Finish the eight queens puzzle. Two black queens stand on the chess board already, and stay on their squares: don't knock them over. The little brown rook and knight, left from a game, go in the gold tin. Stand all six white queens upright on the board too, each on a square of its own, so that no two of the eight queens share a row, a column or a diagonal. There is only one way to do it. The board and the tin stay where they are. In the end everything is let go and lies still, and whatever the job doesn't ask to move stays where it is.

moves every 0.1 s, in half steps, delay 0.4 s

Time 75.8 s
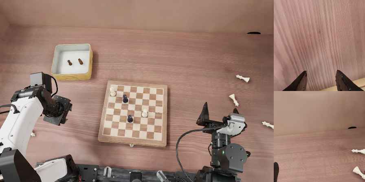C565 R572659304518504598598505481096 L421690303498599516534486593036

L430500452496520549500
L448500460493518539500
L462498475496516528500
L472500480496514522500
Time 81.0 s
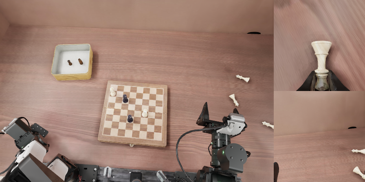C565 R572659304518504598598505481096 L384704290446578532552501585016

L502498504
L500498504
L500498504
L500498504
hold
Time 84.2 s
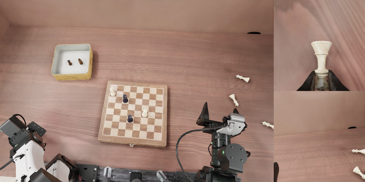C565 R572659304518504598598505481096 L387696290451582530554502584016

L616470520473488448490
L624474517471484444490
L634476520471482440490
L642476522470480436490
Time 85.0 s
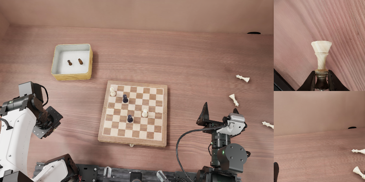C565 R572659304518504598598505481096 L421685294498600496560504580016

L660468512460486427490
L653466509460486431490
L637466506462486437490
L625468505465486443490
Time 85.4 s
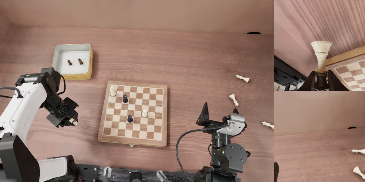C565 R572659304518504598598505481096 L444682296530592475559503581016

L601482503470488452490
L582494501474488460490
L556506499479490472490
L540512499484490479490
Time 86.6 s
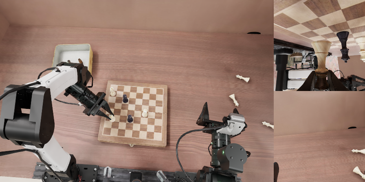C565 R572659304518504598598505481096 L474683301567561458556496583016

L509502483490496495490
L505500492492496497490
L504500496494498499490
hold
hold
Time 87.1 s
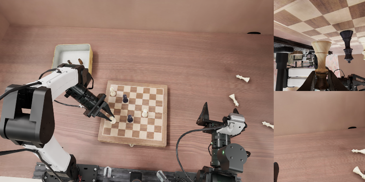C565 R572659304518504598598505481096 L475683299569558456555497583016

hold
hold
L500512498
L502522496
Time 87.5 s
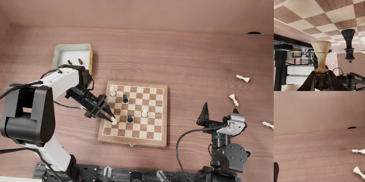C565 R572659304518504598598505481096 L476683299570556456554499584016

L502528496
L502524498
L502520500
L502518500
L502518498
L502516500
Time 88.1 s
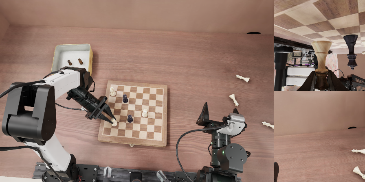C565 R572659304518504598598505481096 L476686298570556455554500584016

L502514500
L500510502
L500506502
L500504502
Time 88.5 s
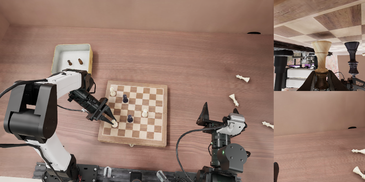C565 R572659304518504598598505481096 L476689297570556455554500584016

L500504502
hold
hold
hold
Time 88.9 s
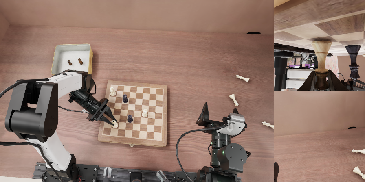C565 R572659304518504598598505481096 L476690297570556455554500584016

hold
hold
R502502504494498499460 L500500500500500500521
R507504507490496497460 L500500500500500500521
R514506517485492491461 L500500500500500500515
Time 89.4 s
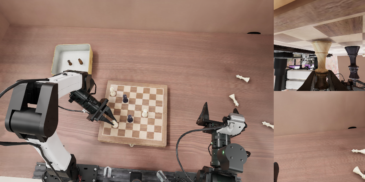C565 R572659304518504598598505481096 L476690298570556455554499584016

R516496523489486485479
R515500531484480481490 L494482505
R513506537478474478500 L491464507
R518510545471468472500 L481444516506500499500
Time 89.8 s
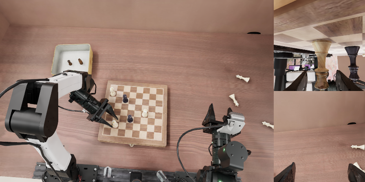C565 R575662305519510598598505480045 L476691298570556455554499584036

R525508552469464469500 L476432528518502500500
R531510561465458463500 L465438533537504505500
R540510569462454457500 L456450530551506512500
R551514574458452452500 L450458524556508517500
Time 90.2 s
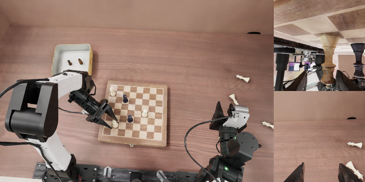C565 R581665311514523596599496486036 L476687295569553451554506584036

R559518577455450446500 L446464521558508521500
R567514582457448442500 L437464520562508525500
R574516584457448442500 L431462516565508526500
R577522582457450442500 L431464512563508527500
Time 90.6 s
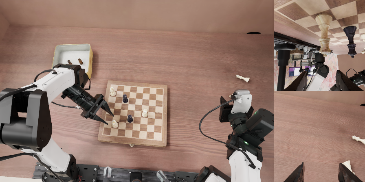C565 R588672321500550587599486508036 L472679299567563461555493583036

R577526580455450442500 L433470510559508527500
R573528576455452446500 L441478509550508526500
R573530574455454448500 L448480507542508524500
R570530570457456450500 L456486506534508521500
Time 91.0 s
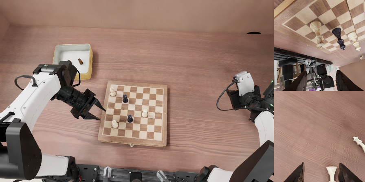C565 R600677333493574567589474538036 L464672302560578483558473577036

R568530566458458453500 L462488505530506517500
R561528557462462457500 L466490505523504514500
R557526551465466463500 L470490503519504512500
R546522540471472468500 L476494502515504511500
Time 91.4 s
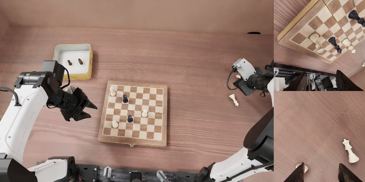C565 R611682345497590544571471564036 L458668303553585500562462568036

R539520537475476472500 L482496502513502509500
R526518526480482478500 L484496501511502507500
R520516522484484483500 L484496503509500507500
R513514515487488487500 L484496503507500507500
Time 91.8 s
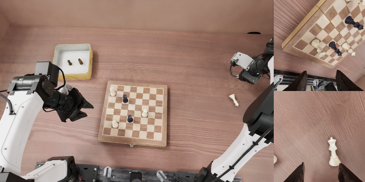C565 R619686353507596525555475580036 L455667303550587506565459564036

R509514513489488491500 L488496503506502505500
R505514510489490493500 L492496503504502504500
R501514510492490495500 L496496502
R499514508494492495500
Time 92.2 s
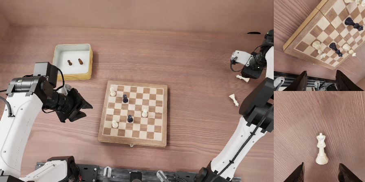C565 R623687357513597518548478585036 L454667303548587508565458563036

R495512506496494496500
R494510505496494498500
R492512505496494498500 L500496502
R494512505496494498500
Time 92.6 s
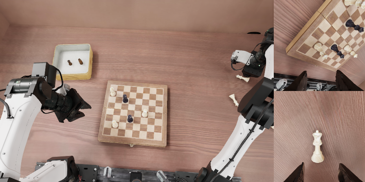C565 R625687358515598516545479587036 L453667304547588508567458562036

R494510503
R496508502
hold
hold
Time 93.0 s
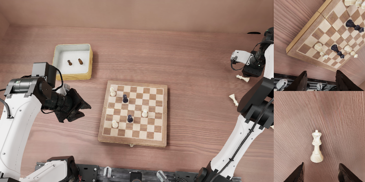C565 R625688358516597515544479587036 L453667304547588508567458562036

hold
hold
hold
hold
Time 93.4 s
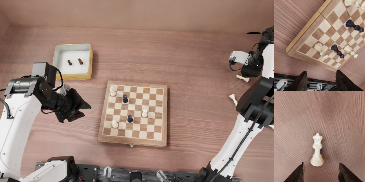C565 R624689358516598515543480588036 L453667304547588509567458562036

hold
R498506500495504488500
R496512500488508479500
R496520498483510469500
R500530496481514466500
R511534493481518462500
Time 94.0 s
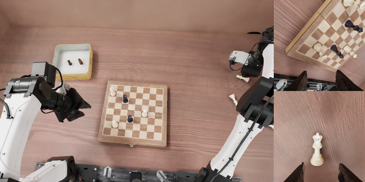C565 R624689358517598514542480588036 L453666304547588509567458561036

R517540488481520462500
R521540490483520463500
R521530492487518467500
R522520496494516472500
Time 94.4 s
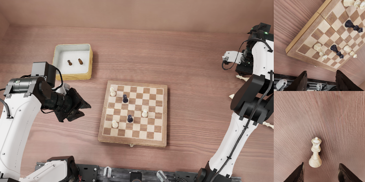C565 R622691360533594506540481590036 L453666304547588509567458561036

R520506498498512478500
R518502502503510484500
R516504505503508490500
R512510505503506494500
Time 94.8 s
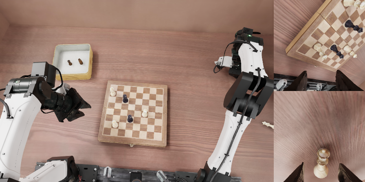C565 R622699359546588494542484590036 L453666304547588509567458561036

R510514503504506496500
R508512503504504496500
R508508499502504496500
R506508495
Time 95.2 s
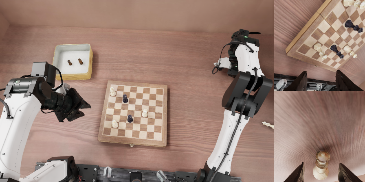C565 R624700359551586492543483589036 L453666304547588509567458561036

R505508494
R504508496
R504508496
R504508496
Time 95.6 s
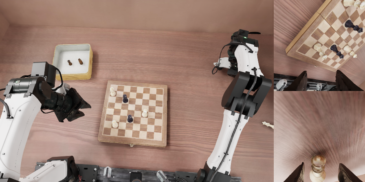C565 R625701360552585494542481589036 L453666304547588509567458561036

R502506496
R501504494
R499506494
R500502496
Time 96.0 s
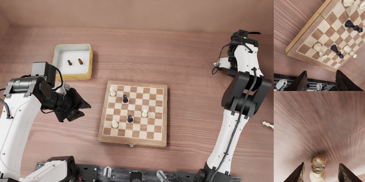C565 R625701360552585493543481588036 L453666304547588509567458561036

hold
hold
hold
R502498500500500500473
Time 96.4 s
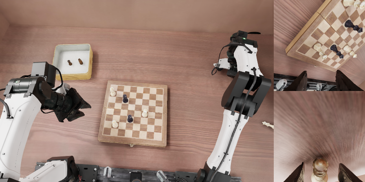C565 R625702360552585492544481588036 L453666304547588509567458561036

R502498500500500500473
R500496500500500502488
R500496500500500502494
R502496502502500500494
R502496504502500500494
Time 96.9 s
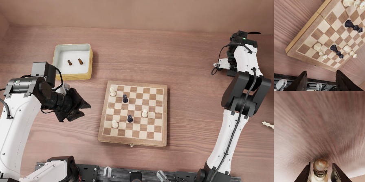C565 R625702360552585492544481588016 L453666304547588509567458561036

hold
hold
R502496502
R500496504
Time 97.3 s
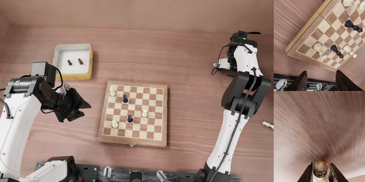C565 R625702360552585492544481588016 L453666304547588509567458561036

hold
R500496502
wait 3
R498482500
R498466500
R486452501506500505490
R474448500511500511490
R441448493516502523490
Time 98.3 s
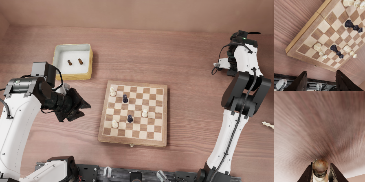C565 R625702360552585492544481588016 L453666304547588509567458561036

R417440489525502532490
R393440489532502539490
R375448491534500545490
R366458488532500549490
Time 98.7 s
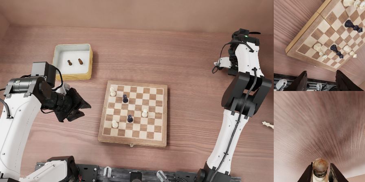C565 R622699358548587492545484588016 L453666304547588509567458561036

R362468484531502552490
R360468484533502553490
R358466482533502555490
R354464481533502557490
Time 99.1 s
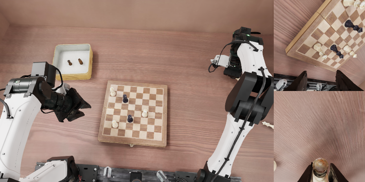C565 R607692354530595503549482585016 L453666304547588509567458561036

R350462479531502560490
R343462476531502561490
R339462472532500563490
R334460466532500567490
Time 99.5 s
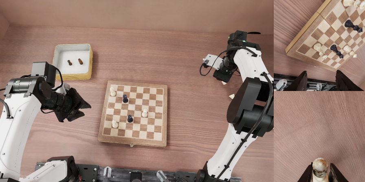C565 R589689351507598518555481581016 L453666304547588509567458561036

R330458463530500570490
R332460458526500572490
R335462454524500572490
R353466453518500567490
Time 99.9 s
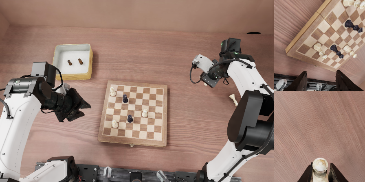C565 R567686349481591537560481577016 L453666304547588509567458561036

R367470449511498561490
R384474454507498554490
R392476453506498550490
R410484458504500544490
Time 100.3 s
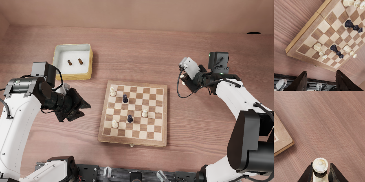C565 R544681346456572554565484574016 L453666304547588509567458561036

R424492458499500538490
R447506465496500528490
R459516469496500522490
R476530474493498515490
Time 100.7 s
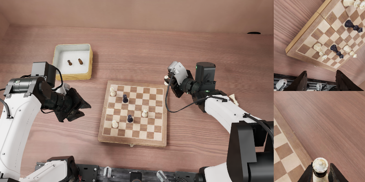C565 R527678343440553561567491574015 L453666304547588509567458561036

R484544475489498509490
R488546477488496505490
R488536479492496505490
R488526479494496503490
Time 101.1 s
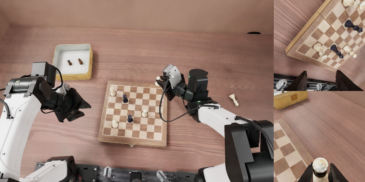C565 R521678341436543563568496573015 L453666304547588509567458561036

R488518479494496503490
R490514479494496503490
R490512481496496502490
R490512481496496502490
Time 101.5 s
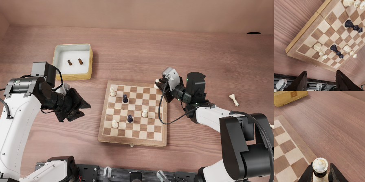C565 R521682341436544562569498572015 L453666304547588509567458561036

R490514481496496502490
R493510485496496502490
R493504491
R495502494
R498502496
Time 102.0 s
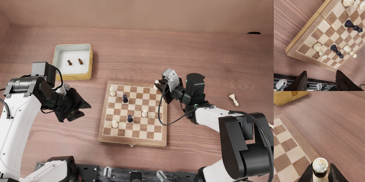C565 R520683339435545562569499573015 L453666304547588509567458561036

hold
hold
hold
hold
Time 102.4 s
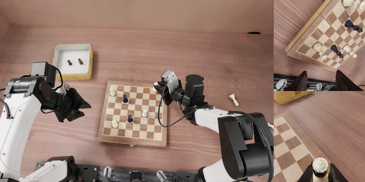C565 R520684338434545560568501574015 L453666304547588509567458561036

R496506500
R494512501502500500490
R492516499502500500490
R494518499502502500490
R494516499
R498516500
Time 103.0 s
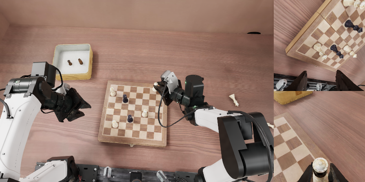C565 R519684338433544560567500574015 L453666304547588509567458561036

R504516504
R506510505
R506506505
R506502505
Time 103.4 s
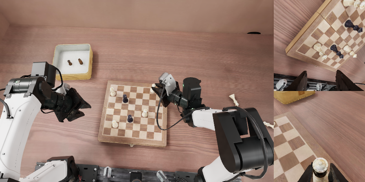C565 R517687337432542560566500575015 L453666304547588509567458561036

R506502505
R506502505
R505502506
R504502504
